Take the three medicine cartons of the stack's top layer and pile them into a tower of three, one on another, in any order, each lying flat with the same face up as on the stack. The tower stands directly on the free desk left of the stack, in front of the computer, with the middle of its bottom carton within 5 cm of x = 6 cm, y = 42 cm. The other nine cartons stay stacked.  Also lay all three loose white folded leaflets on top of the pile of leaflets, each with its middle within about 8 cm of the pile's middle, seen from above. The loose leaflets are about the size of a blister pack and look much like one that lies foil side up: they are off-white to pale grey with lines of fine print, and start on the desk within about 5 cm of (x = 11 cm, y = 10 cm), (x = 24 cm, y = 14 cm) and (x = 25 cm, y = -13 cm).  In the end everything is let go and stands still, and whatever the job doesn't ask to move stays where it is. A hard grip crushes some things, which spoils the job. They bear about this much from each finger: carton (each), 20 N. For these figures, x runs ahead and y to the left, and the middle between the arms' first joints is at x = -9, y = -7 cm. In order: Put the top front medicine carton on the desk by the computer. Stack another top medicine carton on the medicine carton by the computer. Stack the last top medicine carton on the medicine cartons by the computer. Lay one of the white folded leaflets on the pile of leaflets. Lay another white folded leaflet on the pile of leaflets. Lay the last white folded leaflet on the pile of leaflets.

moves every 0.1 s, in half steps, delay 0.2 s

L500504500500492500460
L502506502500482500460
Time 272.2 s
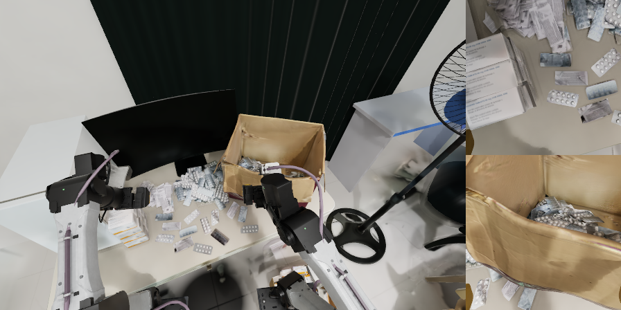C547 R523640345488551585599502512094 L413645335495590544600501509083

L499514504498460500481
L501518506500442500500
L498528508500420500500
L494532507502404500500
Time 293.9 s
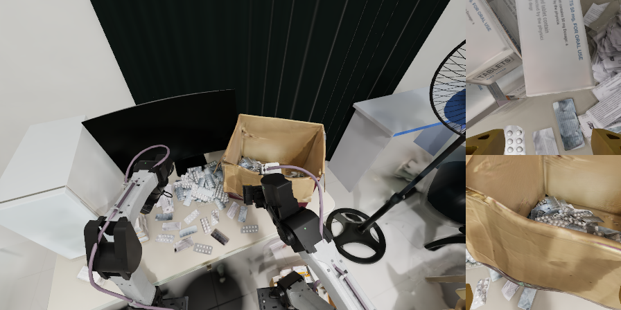C547 R523640345488551585599502512094 L410678351445583504517507598053

L495492515506496501500
L495494513506496501500
L494496509
L497498505
L499498504
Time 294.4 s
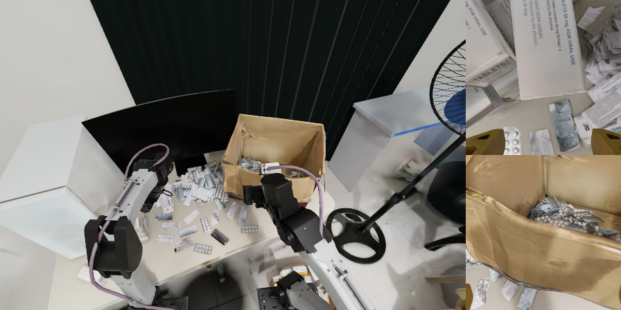C547 R523640345488551585599502512094 L409677352444583505516505599053

hold
hold
hold
hold
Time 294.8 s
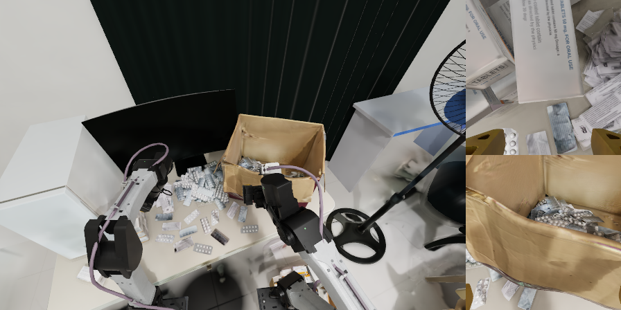C547 R523640345488551585599502512094 L409677352444583505515504599053

L498510502500498500500
L493518503500494500500
L485530501498488500500
L480538498498484500500
L477536495498488500500
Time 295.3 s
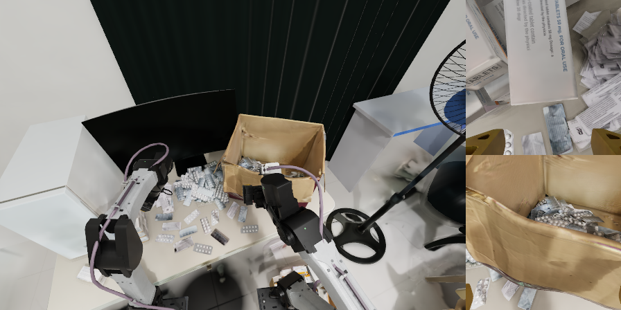C547 R523640345488551585599502512094 L408678354444583505513503599053

L473530492496492499500
L477526485492496500500
L483528482490500500500
L492526482490502500500
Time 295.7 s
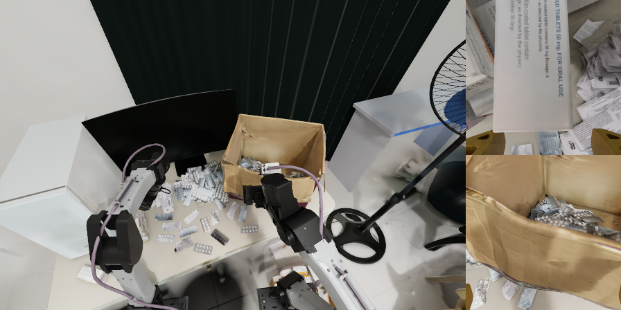C547 R523640345488551585599502512094 L404681356444583504506499600053

L496522481488504499500
L498518481488504499500
L500518482488504499500
L500518482490504500500
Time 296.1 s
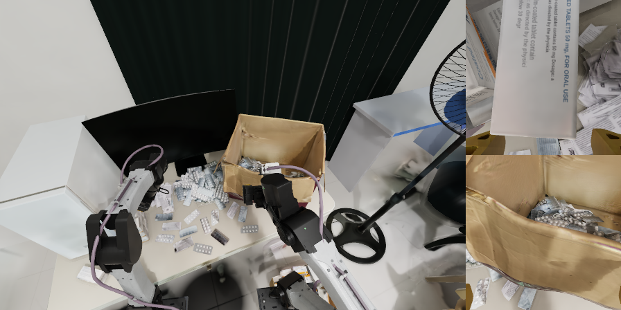C547 R523640345488551585599502512094 L403682355444583503506500600053

L500518482490504500500
L499514485492504500500
L499504494
hold
hold
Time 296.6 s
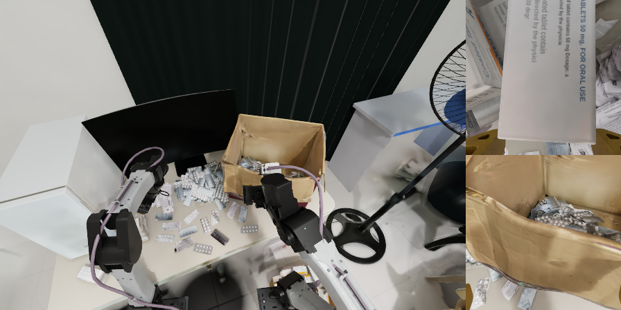C547 R523640345488551585599502512094 L403684353444583501507504600053

hold
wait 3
L490498500
L481498502
L484496500
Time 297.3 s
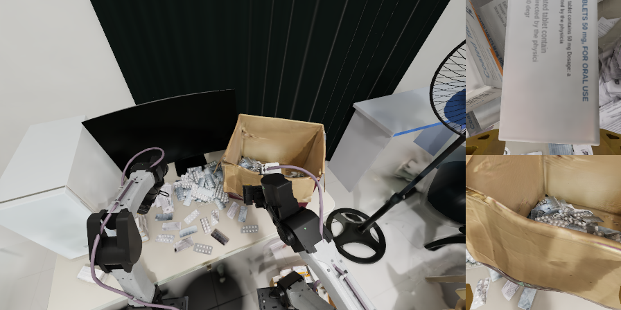C547 R523640345488551585599502512094 L402685354444583501507504600053

L492496498
hold
hold
L502496500
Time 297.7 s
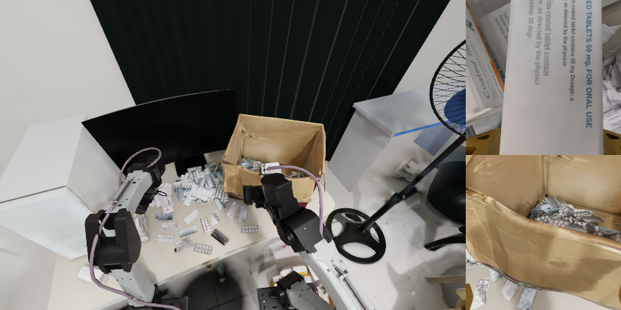C547 R523640345488551585599502512094 L401685353444583500507505600053

L502496500
L502496500
L502496500
L502496500
L500496500
L500496500
L502496500
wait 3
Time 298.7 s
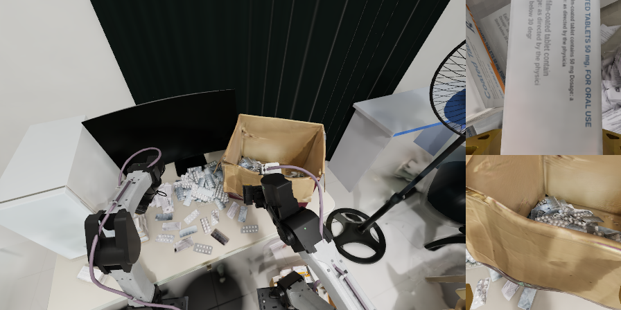C547 R523640345488551585599502512094 L401684353444583501508504600053

L500500500500500500495
L500498500500500500495
L500498500500500500495
L500498500500500500495
L500498500500500500495
L500500500500500500495
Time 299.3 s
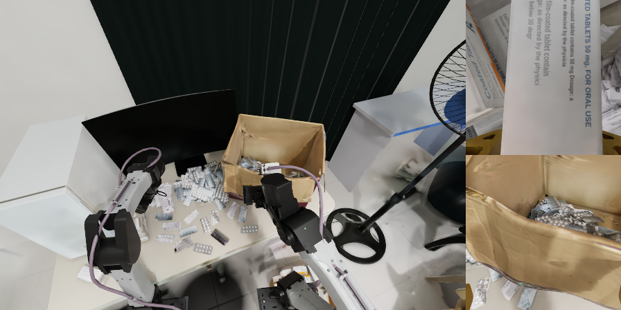C547 R523640345488551585599502512094 L401684353444583501508504600045

L500500500500500500495
hold
hold
L504484501
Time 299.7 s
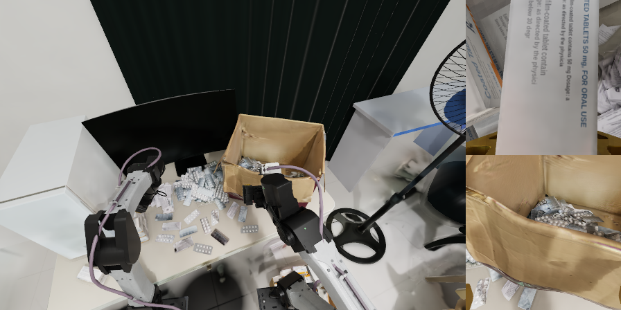C547 R523640345488551585599502512094 L401684353444583501508504600041

L510470500500504500500
L527440508502522498500
L541412519508540500500
L559392513509566498500
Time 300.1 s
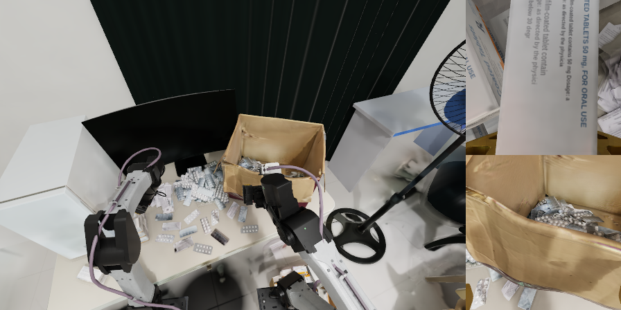C547 R523640345488551585599502512094 L401682352444583499509507599041

L569386501504582499500
L561402454498584500500
L553424415494582501500
L529470377492558500500
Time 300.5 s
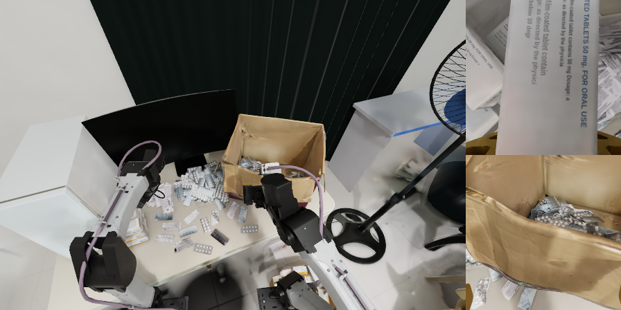C547 R523640345488551585599502512094 L410664350448582524542500591041

L511504363490538500500
L491538361488516499500
L476552366490500498500
L454566375492486498500
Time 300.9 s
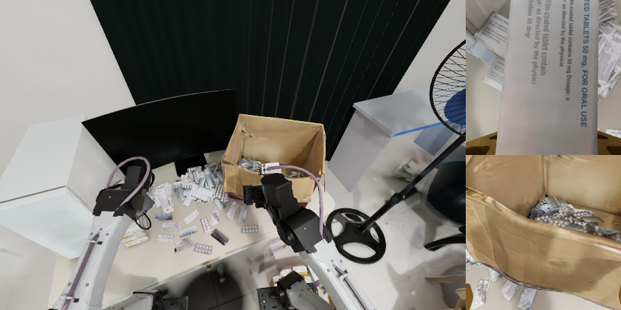C547 R523640345488551585599502512094 L412659326454582535562501579041

L439574384494480499500
L428586407493476496500
L422592424493476496500
L422596444491478494500
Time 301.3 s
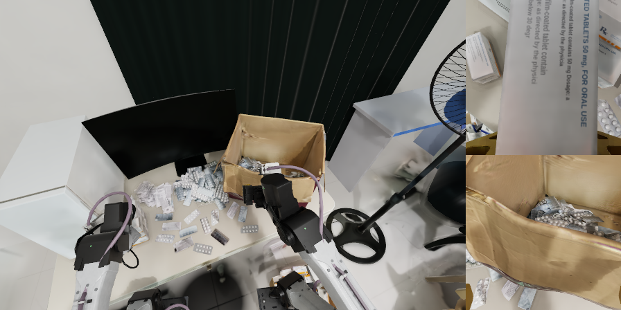C547 R523640345488551585599502512094 L399671302447580527544500590041

L427598460490482492500
L431592477492486492500
L436590484492486490500
L444586492492486488500
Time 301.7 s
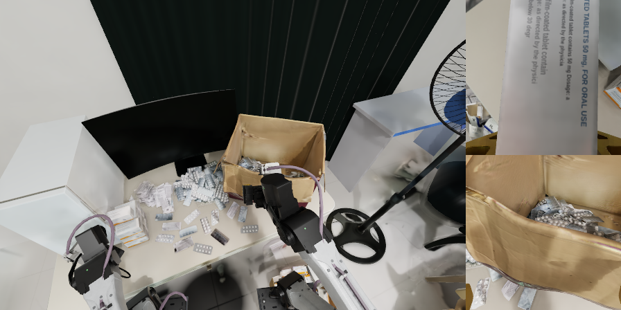C547 R523640345488551585599502512094 L384685295441580515526501596041

L450580493494486489500
L466574497498488489500
L478572497498492491500
L492564500500496492500
